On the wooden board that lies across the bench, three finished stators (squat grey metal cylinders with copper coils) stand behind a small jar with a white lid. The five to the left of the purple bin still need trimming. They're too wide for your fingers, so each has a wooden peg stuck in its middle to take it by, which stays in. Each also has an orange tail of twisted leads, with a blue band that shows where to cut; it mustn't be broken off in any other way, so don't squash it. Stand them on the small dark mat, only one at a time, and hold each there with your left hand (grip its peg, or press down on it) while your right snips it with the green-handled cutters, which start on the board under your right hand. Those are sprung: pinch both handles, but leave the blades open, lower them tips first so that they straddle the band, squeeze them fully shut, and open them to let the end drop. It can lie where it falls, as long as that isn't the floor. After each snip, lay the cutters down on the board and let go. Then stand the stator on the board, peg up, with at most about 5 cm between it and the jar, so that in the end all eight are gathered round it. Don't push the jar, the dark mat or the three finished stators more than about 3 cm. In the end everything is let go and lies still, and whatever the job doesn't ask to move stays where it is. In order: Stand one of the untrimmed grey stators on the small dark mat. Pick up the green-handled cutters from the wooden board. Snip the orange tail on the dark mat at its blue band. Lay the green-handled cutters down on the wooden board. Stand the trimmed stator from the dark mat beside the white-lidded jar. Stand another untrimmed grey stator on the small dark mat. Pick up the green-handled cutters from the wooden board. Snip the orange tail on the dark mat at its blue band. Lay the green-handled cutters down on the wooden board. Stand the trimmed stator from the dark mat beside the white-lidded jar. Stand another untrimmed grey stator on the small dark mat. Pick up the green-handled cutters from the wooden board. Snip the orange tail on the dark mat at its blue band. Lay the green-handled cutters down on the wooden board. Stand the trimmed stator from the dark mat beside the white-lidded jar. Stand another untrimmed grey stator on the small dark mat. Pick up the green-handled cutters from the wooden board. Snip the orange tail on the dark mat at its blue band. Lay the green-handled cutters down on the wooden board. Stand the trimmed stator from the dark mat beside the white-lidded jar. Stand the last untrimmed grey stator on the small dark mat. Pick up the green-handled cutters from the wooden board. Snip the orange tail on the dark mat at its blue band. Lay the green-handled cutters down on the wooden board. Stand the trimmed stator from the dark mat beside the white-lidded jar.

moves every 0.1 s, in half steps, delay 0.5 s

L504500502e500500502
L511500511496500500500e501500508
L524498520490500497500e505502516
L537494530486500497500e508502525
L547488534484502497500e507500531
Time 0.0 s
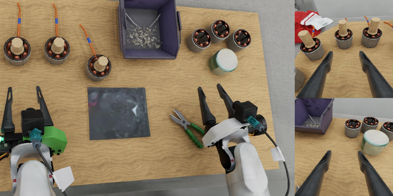C568 R587662295478527594597498523041e599636215 L499660286486524596599507513041e509636205

L553484535482502496500e509500535
L557480531482502494500e511498537
L564476528482502494500e511496539
L564474524480502494500e511494539
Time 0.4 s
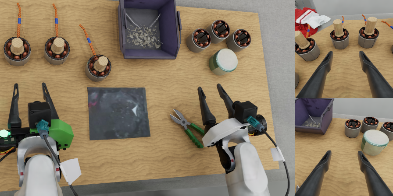C568 R587662295478527594597498523041e599636215 L502660289486530594599506513041e510636208

L563474518482502494500e511494537
L559474511484504495500e511492533
L554476505484504495500e509492529
L544476502488502495500e508492525
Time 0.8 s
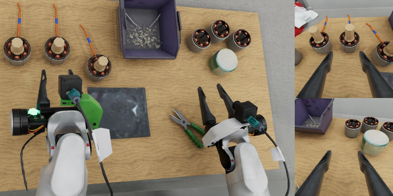C568 R587662295478527594597498523041e599636215 L514657295488544589599505511041e512636215

L534482501492502495500e504494518
L522490500e503496512
L510494501e502498504
hold
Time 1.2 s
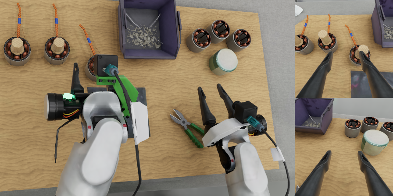C568 R587662295478527594597498523041e599636215 L526653298491557582600502509041e514634222

hold
hold
hold
L500510504
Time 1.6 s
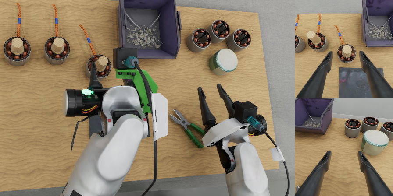C568 R587662295478527594597498523041e599636215 L532650298494561579600500508041e515633225

L499522510
L499524510
L499524510
L499524510
L499524510
L499516508e493496513
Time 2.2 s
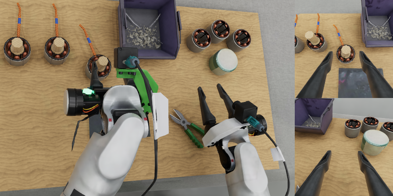C568 R587662295478527594597498523041e599636215 L532651299494561579600500508041e515633226

L499514506e491496513
L499514508
L499516508
L499514506
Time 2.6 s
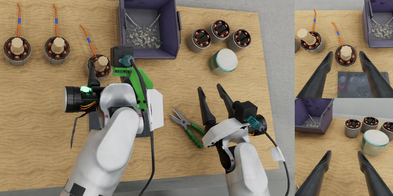C568 R587662295478527594597498523041e599636215 L532656301494561579600500508041e516633227

L499512506
L499512506
L500508504
L500504502498500500492
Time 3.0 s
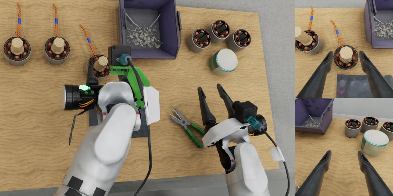C568 R587662295478527594597498523041e599636215 L532660302494561579600500508041e515632229

L500500502498500500492
L498500500500500500484
L498500500500500500484
L498502500500500500484
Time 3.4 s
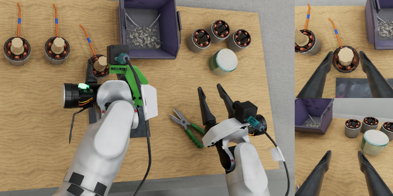C568 R587662295478527594597498523041e599636215 L532663303494561579600500508041e516631230

L500502500500500500486
L500502500500500500488
L500502498500500500492
L500502498498500500492
